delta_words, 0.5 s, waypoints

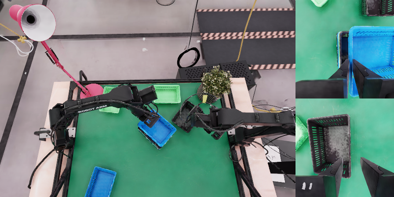R 259 855 223, -10 96 27, 74 25 -63, 28. L -20 803 238, 30 95 -7, 71 -26 -65, 5. Camera 967, -1 92 38, 100 1 0

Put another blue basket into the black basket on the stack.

R open 1 L down 38 near 1 tipaway 0 close 5
